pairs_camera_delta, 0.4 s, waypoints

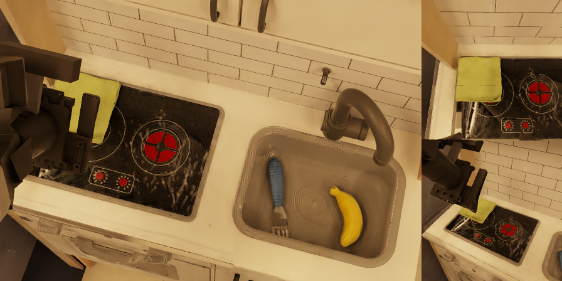R -206 5 850, 16 -24 96, 97 24 -10, 74. Camera 915, 0 -36 -93

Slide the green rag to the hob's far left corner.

position x=+0 y=-3 z=+0 rotation rx=+0.7 ry=-0.4 rz=+0.0
